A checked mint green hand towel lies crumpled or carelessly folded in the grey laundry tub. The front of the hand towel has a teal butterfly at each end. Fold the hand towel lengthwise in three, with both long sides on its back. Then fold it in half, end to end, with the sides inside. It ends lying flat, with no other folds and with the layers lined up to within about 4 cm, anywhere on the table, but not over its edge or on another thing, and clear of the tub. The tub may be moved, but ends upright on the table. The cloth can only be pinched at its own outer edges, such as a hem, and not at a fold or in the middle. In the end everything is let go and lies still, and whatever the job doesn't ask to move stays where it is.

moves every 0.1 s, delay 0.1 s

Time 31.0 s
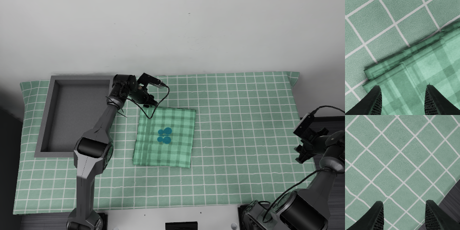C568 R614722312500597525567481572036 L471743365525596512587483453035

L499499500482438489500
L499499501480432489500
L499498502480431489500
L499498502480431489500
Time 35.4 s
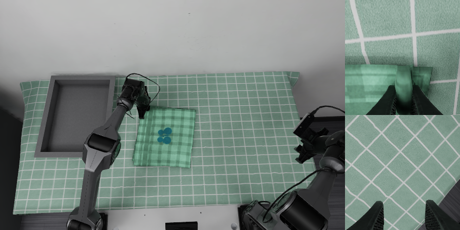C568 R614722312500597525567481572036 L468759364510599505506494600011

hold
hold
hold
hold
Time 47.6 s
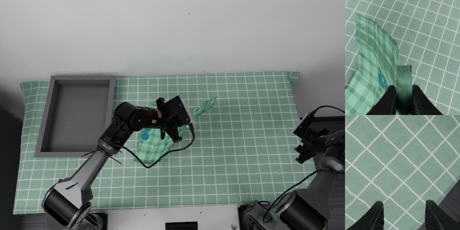C568 R614722312500597525567481572036 L510689323560577523537499407011

L523521493499505506490
L523522493499505506490
L525523492499506506490
L530527491499507507490
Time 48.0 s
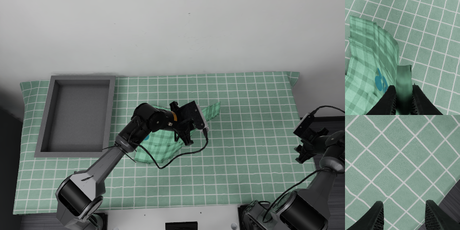C568 R614722312500597525567481572036 L520699322555581518531500405011

L522522492499506506490
L522523491499505506490
L524524489499505506490
L528528487498506507490
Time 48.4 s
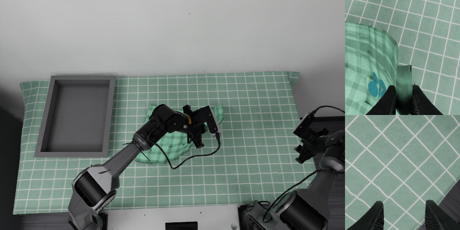C568 R614722312500597525567481572036 L528706322553584515527500404011

L520521489498505506490
L519522488499504505490
L521523487499503505490
L526526485499504505490
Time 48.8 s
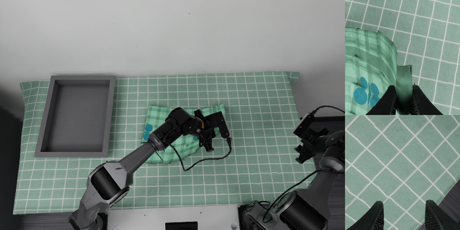C568 R614722312500597525567481572036 L536714320549586512524499403011

L529529485499504504490
L529529486500503504490
L529528486500503504490
L530527486500503503490
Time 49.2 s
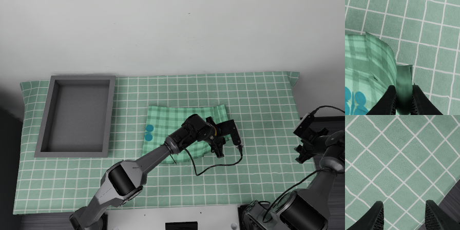C568 R614722312500597525567481572036 L546724316546588509521499402011

L530527485500503503490
L527526484500503503490
L525526480500503503490
L525526478500503502490
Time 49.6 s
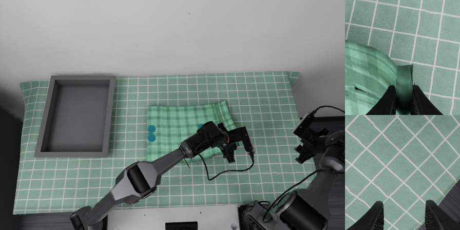C568 R614722312500597525567481572036 L557734314546588509520499402011

L522523478500503502490
L522524477500503501490
L523525476501503500490
L519520479501503500490
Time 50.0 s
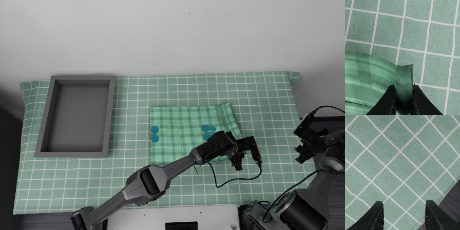C568 R614722312500597525567481572036 L565743308546589507518499402011

L517519480501505500490
L513517482501505500490
L510516483501506500490
L507510486501505500490
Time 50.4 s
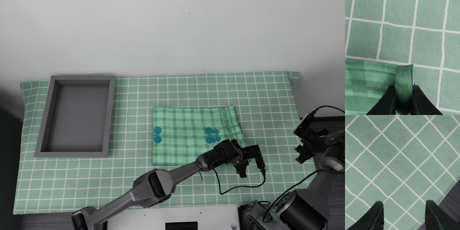C568 R614722312500597525567481572036 L571751303546588506515499401011

L506509487501505500490
L505508486501505501490
L505508487500505500490
L505507486500505500490
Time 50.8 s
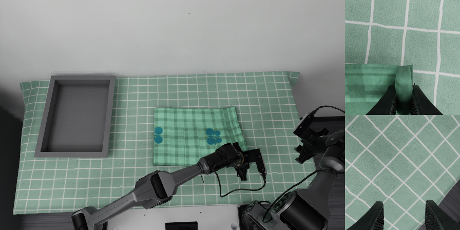C568 R614722312500597525567481572036 L572754301546589505512500401011

L504505487500505500490
L504506487500505501490
L504507487500505501490
L503506487500504501490
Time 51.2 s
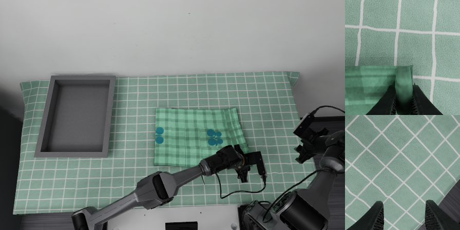C568 R614722312500597525567481572036 L574756300548588505510500401011

L500503488499504502490
L499503489499503502490
L498503491499503502490
L497503490499503502490
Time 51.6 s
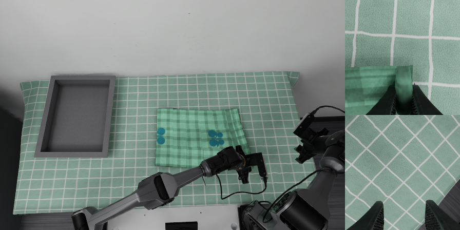C568 R614722312500597525567481572036 L575757300548588505509500400011

L497503490499503502490
L497503491499503502490
L498503492499502502490
L498502495
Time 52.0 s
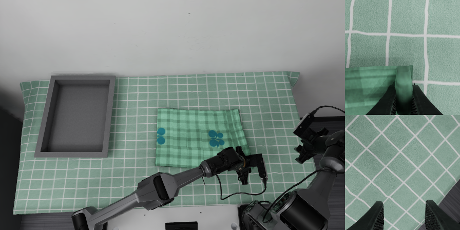C568 R614722312500597525567481572036 L574757298548588504507500400011

L498502497
L497502498
L498502499
L499502500
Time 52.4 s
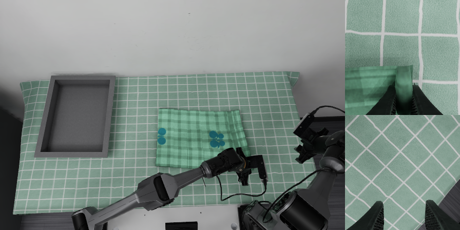C568 R614722312500597525567481572036 L574757297547588503507500400011

L499502500
hold
hold
hold
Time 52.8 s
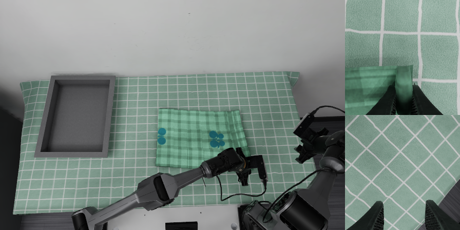C568 R614722312500597525567481572036 L574757297547588503507500400011

L489481507500499501490
L477461514500498502490
L468444521501496502490
L467430527502495499490
L466426530502494496490
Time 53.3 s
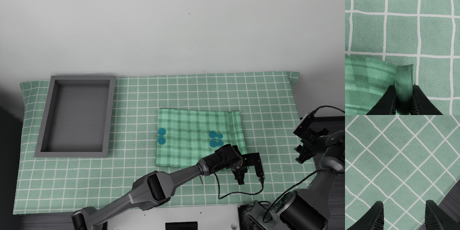C568 R614722312500597525567481572036 L565745299542591502509498400011

L464429529502493495490
L462433528502493494490
L462434526502492493490
L462433525503492492490
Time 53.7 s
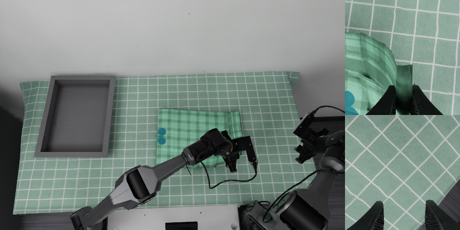C568 R614722312500597525567481572036 L553725308545589506517499401011

L462433524503492491490
L461433522503492490490
L460434521503492489490
L459434519504492487490
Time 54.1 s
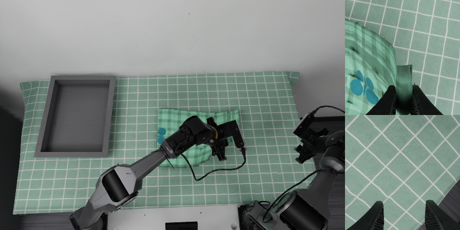C568 R614722312500597525567481572036 L540705314552585513525499403011

L458434518505492486490
L458433517505492485490
L459432518506491484490
L458432518507490484490
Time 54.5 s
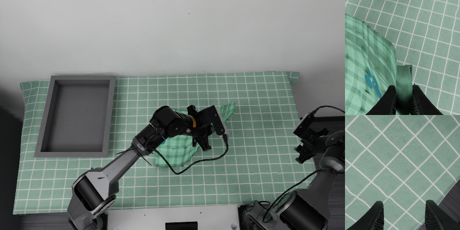C568 R614722312500597525567481572036 L526687318560577520533499406011

L457432517507490484490
L456433515508490484490
L454434513508489484490
L452436511509488485490
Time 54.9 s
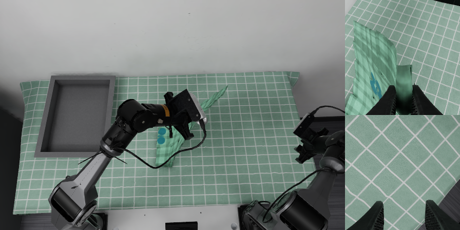C568 R614722312500597525567481572036 L512667323568566532543499410011

L451436510509488485490
L450437509510488485490
L450436508510488484490
L448435507511487484490
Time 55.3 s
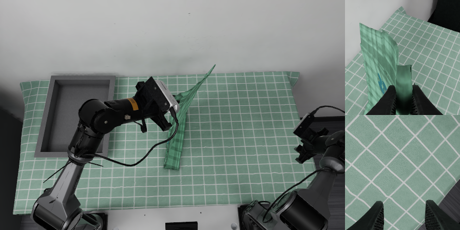C568 R614722312500597525567481572036 L496650327571553546555499416011

L447435506512486485490
L444440505512484487490
L441444505512483488490
L446453504511484490490
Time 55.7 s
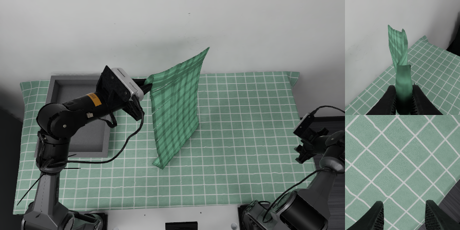C568 R614722312500597525567481572036 L478633330568538563568499427011

L452460503510485492490
L457464502510487493490
L469471500508490495490
L470471499508490495490
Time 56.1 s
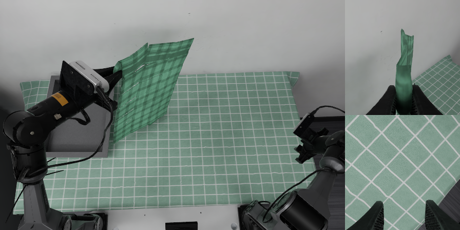C568 R614722312500597525567481572036 L463625332559529575579499438011

L466470499509489495490
L460468499509487495490
L471472497508490496490
L470475497508489497490
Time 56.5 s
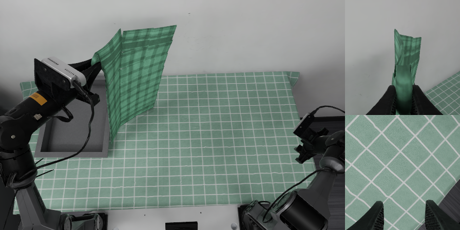C568 R614722312500597525567481572036 L451619334551524583585499448011

L465477498508488497490
L457476500508485496490
L470479498507489497490
L470481498507488498490
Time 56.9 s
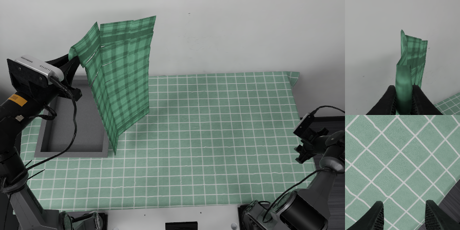C568 R614722312500597525567481572036 L440616335540520589591498459011

L465483498508486499490
L457483500508483499490
L468484499507487499490
L467486500507487499490
